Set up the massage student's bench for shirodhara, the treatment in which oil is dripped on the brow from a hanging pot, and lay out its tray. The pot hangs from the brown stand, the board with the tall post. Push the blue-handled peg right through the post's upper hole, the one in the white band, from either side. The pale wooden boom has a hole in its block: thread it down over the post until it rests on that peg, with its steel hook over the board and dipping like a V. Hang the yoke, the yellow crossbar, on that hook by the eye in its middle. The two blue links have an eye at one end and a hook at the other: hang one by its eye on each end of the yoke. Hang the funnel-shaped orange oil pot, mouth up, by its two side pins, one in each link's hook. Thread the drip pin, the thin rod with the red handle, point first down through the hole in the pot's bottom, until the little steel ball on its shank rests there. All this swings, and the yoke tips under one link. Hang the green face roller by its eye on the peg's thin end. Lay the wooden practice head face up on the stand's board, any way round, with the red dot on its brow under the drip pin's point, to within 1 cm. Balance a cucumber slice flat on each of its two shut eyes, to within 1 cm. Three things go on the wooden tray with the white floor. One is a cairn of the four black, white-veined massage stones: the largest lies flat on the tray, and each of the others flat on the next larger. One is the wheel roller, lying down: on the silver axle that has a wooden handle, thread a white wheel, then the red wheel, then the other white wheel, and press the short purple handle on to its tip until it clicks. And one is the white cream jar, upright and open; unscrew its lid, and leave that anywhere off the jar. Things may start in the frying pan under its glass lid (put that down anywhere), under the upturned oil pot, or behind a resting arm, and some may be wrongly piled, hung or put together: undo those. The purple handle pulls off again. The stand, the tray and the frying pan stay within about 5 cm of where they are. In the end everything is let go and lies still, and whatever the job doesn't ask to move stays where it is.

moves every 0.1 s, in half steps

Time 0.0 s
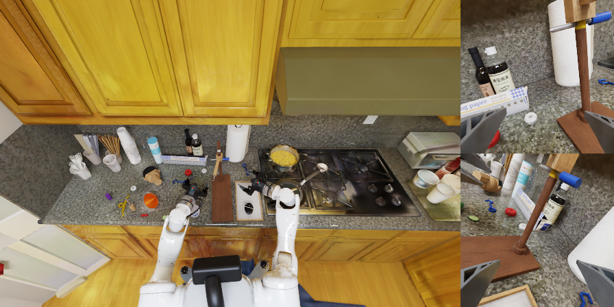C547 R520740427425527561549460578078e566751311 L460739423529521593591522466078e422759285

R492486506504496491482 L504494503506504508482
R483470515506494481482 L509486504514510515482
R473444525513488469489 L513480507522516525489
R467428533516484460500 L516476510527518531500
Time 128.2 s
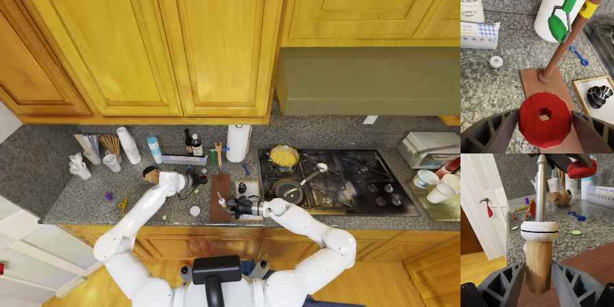C547 R493747384406527522528520594023e607694311 L468731415544571554589469468049e389699315

L574452412495518487490
L566460423496516488490e486474485
L559464431496512488490e488474486
L548474444496510493490
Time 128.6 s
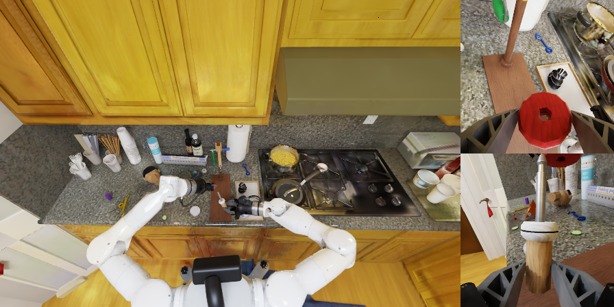C547 R493747384406527522528520594023e607694311 L481724399556569546583460461049e387696312

L537480454497508495490
L526484468500506496490
L519486479501504497490
L511488490
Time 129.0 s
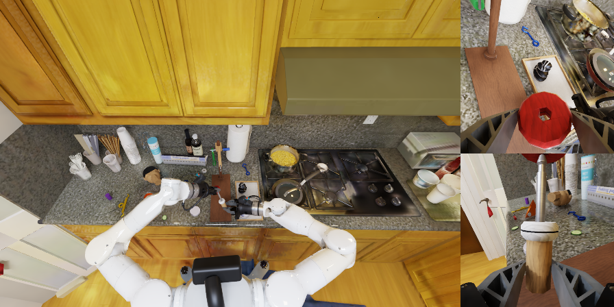C547 R493747384406527522528520594023e607694311 L485723393559568543580457458049e386695311

L504490498
L501492502
L501492502
L501492502
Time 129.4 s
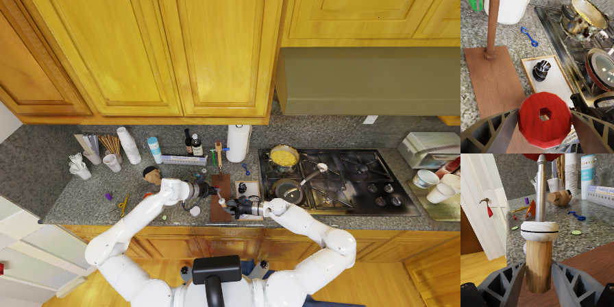C547 R493747384406527522528520594023e607694311 L486722393559568543580457458049e386695311

L501494502
hold
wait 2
L505502497498502501490
L509506495496502505490
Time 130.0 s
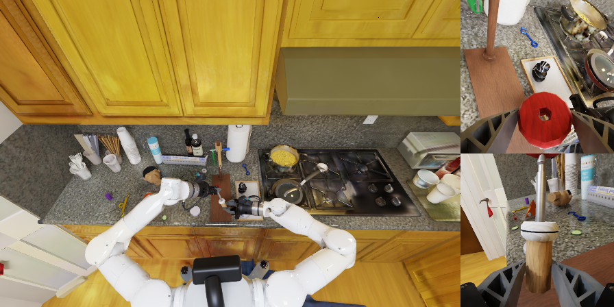C547 R493747384406527522528520594023e607694311 L486722393559568543580457458049e386695312

L511510495496502505490
L509512495497504504490
L504514495
L504514495
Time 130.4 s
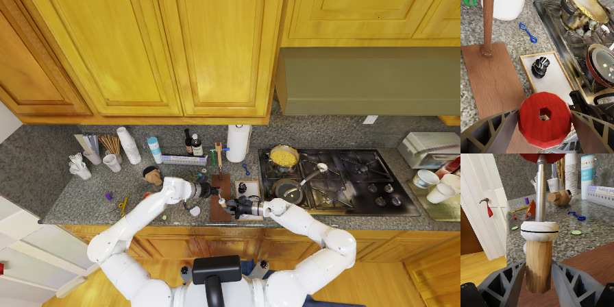C547 R493747384406527522528520594023e607694311 L487723392558570541580458457049e388694313

L506514495e498490496
L506514495e495488496
L504516494
L505518493
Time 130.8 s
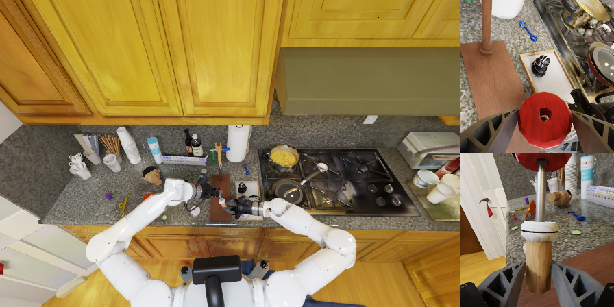C547 R493747385406527522528520594023e607694311 L488725392558570541580459457049e387693313

L507518492
L507518492
L507516492
L507518492
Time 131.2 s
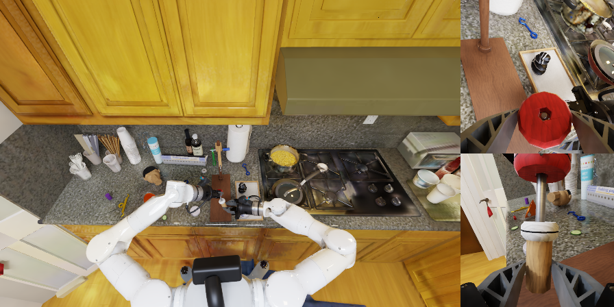C547 R493747385406527522528520594023e607694311 L489728391558571541580459457049e387694313

L505516493
L507516492
L507516492e498494496
L506518490e497492495
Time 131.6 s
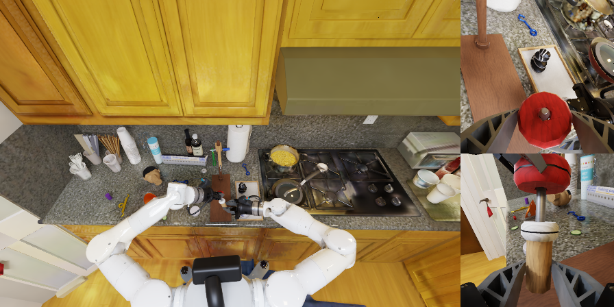C547 R493747385406527522528520594023e607694311 L490730390558570541580458457049e387694312

L504514491
L505514493
L505516493
L507518492
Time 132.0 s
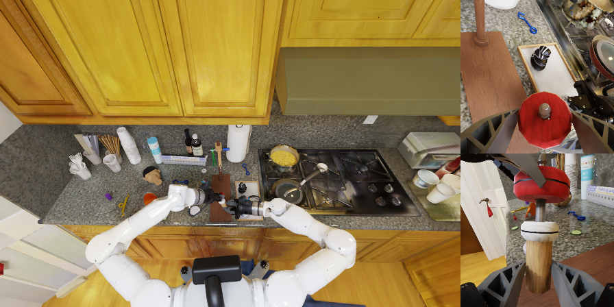C547 R493747384406527522528520594023e607694311 L491733389558570541580459457049e387694312

L507516492
L507516492
L507516492
L505514493
